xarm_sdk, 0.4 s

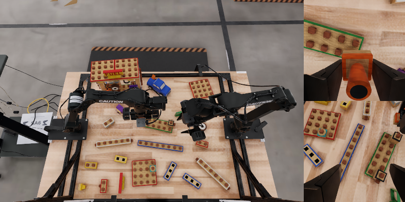R -52 -117 251, -10 58 -80, 97 25 6, 56. L 30 72 132, 0 0 -100, -6 100 0, 31. Camera -296 6 1050, 42 1 -91, 0 -100 -1
right.set_servo_cartesian([-51.9, -117.2, 250.8, 175.5, -36.2, 107.4])
right.set_gripper_position(599)
left.set_servo_cartesian([29.9, 72.1, 131.5, 179.9, -0.1, -176.7])
left.set_gripper_position(329)

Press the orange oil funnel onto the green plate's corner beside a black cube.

right.set_servo_cartesian([-52.0, -117.3, 250.8, 175.5, -36.2, 107.4])
left.set_servo_cartesian([28.6, 70.6, 95.6, 179.9, -0.1, -184.5])
left.set_gripper_position(181)
